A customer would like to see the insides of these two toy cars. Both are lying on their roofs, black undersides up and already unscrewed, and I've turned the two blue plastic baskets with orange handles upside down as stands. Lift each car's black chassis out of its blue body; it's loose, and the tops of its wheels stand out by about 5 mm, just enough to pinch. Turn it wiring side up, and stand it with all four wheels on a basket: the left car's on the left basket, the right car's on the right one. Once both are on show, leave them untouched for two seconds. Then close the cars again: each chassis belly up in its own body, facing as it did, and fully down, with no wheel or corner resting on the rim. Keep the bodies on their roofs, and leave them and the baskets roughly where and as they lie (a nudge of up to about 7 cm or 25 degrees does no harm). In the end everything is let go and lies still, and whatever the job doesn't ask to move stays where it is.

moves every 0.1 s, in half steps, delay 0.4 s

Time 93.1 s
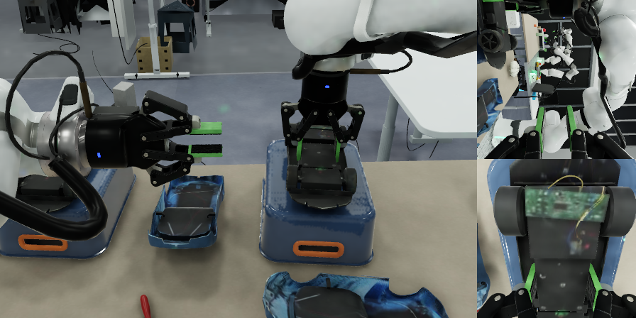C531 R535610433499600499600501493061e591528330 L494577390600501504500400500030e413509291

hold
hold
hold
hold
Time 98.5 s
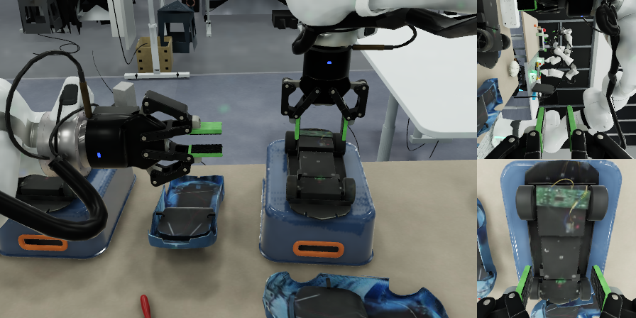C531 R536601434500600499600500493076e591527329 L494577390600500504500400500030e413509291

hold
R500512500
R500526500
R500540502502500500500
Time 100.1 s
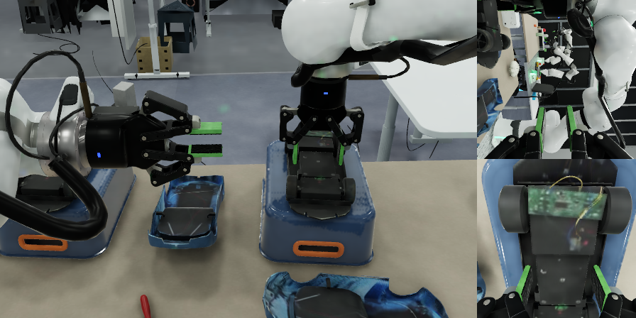C531 R536614433501600500600499494076e590528330 L494577390600500504500400500030e413509291

R500504502502500500460
R502502502502500500460
R502500500502500498460
R502500500502500498460
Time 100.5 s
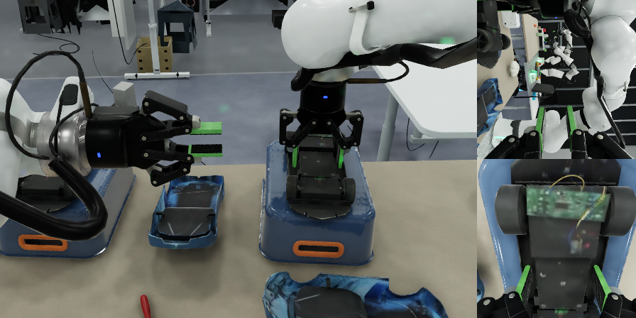C531 R536615434500600500600500494072e590528330 L494577390600500504500400500030e413509291

R502500500502500498460
hold
hold
hold
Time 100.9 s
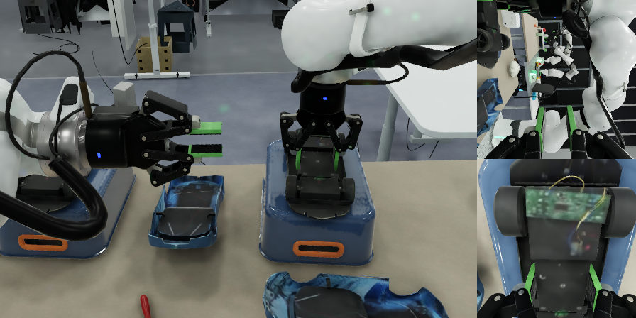C531 R536615434501600501600499494062e590528330 L494577390600500504500400500030e413509291

hold
hold
hold
hold
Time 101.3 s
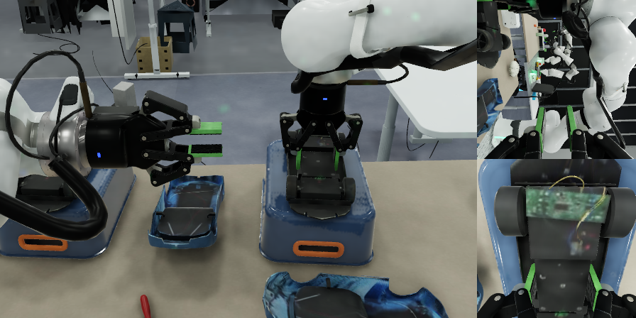C531 R536615434501600502600499494062e590527329 L494577390600500504500400500030e413509291

hold
R500492500
R500484500
R494464496500500508490
R488450493499500516490
R481448487498498528490
R477458483498498536490
R471464482500498542490
R473462482500496542490
R471460482500496542490
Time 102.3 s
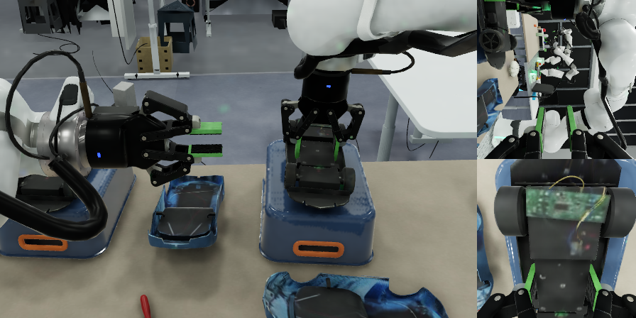C531 R534608433494600502600506494062e592525327 L494577390600500504500400500030e413509291

R471458482500498542490
R471458482502498542490
R471458480502498540490
R471458482500498540490
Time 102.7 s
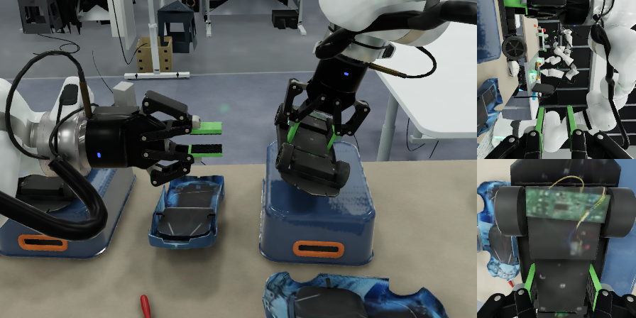C531 R529600429463593501593537496062e599519322 L494577390600500504500400500030e413509291

R471456484500496542490
R471454484501496544490
R473454482502498542490
R471454482502498542490
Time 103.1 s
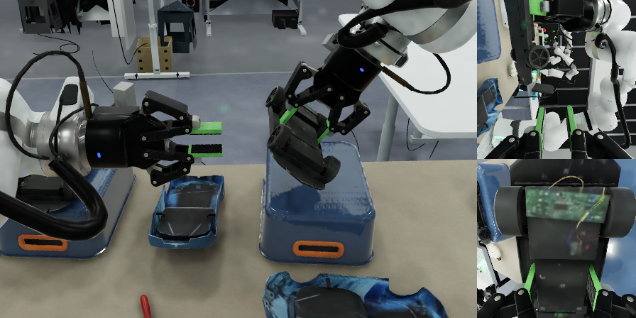C531 R524593426441581500581559497062e603516318 L494577390600500504500400500030e413509291

R471452482502498542490
R475452487500498542490
R475452485500498542490
R473450484502498542490
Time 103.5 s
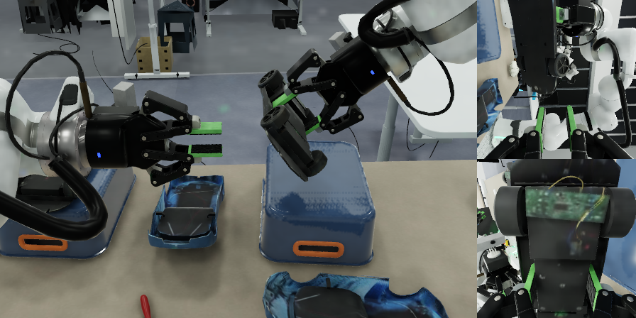C531 R518584422418558499558582498062e606514315 L494577390600500504500400500030e413509291

R475456487502498538490
R484468493503498526490
R488472497503500522490
R488470497501500522490
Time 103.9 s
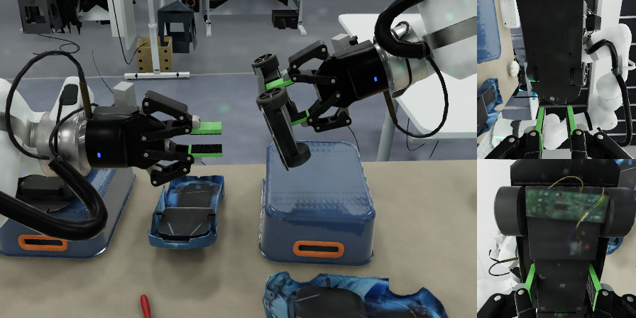C531 R513577419407536498536593498062e607514315 L494577390600500504500400500030e413509291

R486472495501500522490
R490476499501500518490
R492478500501500514490
R494478500501498512490
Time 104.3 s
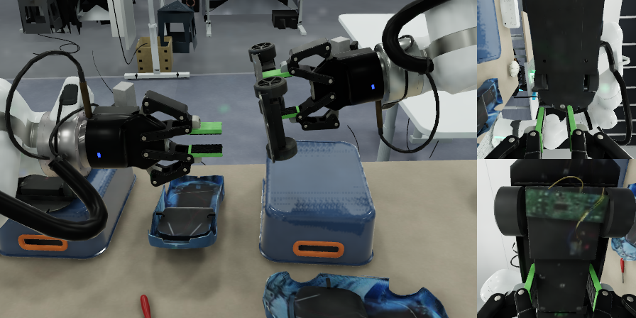C531 R510572416401516497516599499062e608514316 L494577390600500504500400500030e413509291

R492476500501500514490
R492476500501500516490
R494482500501500512490
R498486502502500508490
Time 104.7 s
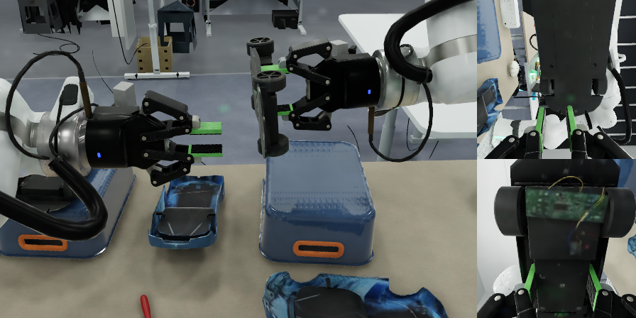C531 R508569415400508496508600499062e608515316 L494577390600500504500400500030e413509291

R500486506
R500486504
R498488504
R498488504
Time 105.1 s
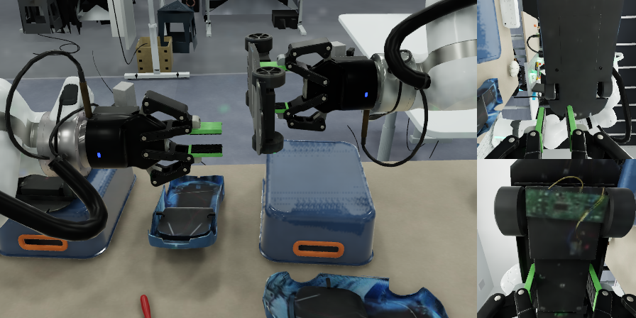C531 R507568414400502496502600499062e609515317 L494577390600500504500400500030e413509291

R500492504
R500496502
hold
hold
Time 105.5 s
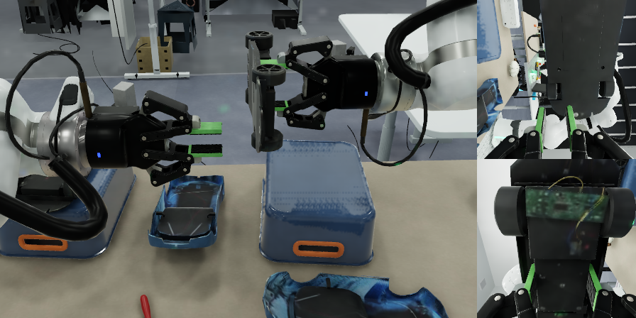C531 R507567415400501496501600499062e609515317 L494577390600500504500400500030e413509291

hold
hold
hold
L510502501
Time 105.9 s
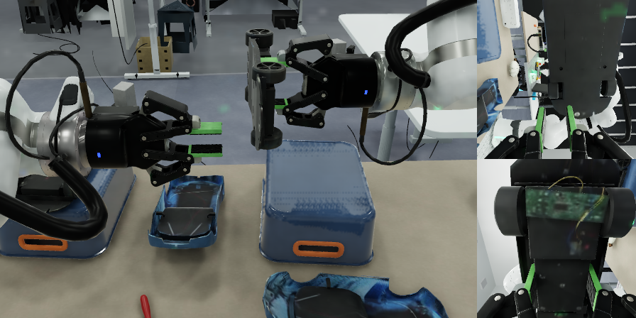C531 R507566415400500496500600499062e609515317 L494577390600500504500400500030e413509291

L522504499
L534504502498498500500
L534504504
L528504506
L516502505
L512502505
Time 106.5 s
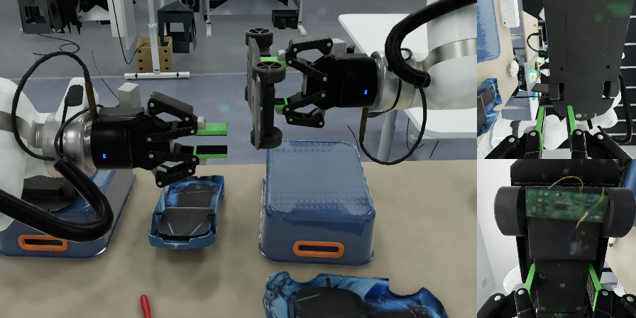C531 R507566415400500496500600499062e609515317 L498578390600500505500400501030e414509291

L514500503500498500500
L518502503
L516502503
L510500503
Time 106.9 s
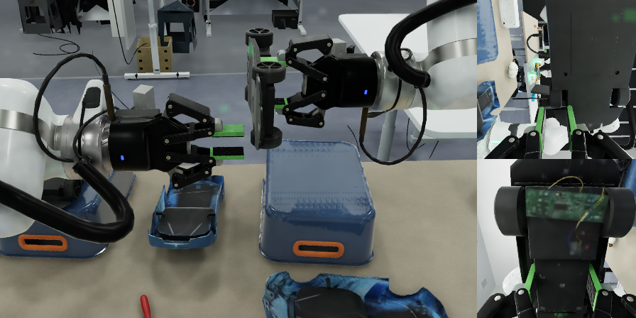C531 R507566415400500496500600499062e609515317 L502578390600500505500400501030e415509292

L510500503
L510500503500500500470
L508502504500500500470
L504502504500500500472
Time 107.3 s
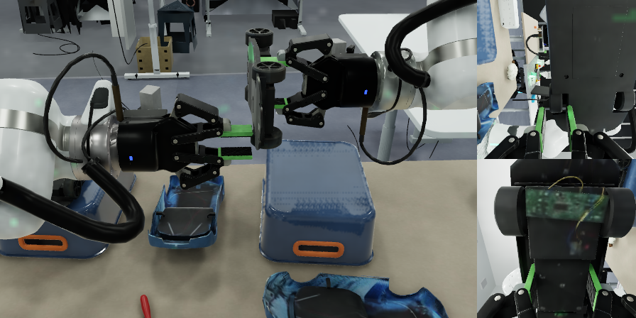C531 R507566415400500496500600499062e609515317 L505578390600501506500400502030e416510292

L504500502500500500482
L504500502500500500483
L504500502500500500483
L504500502500500500483
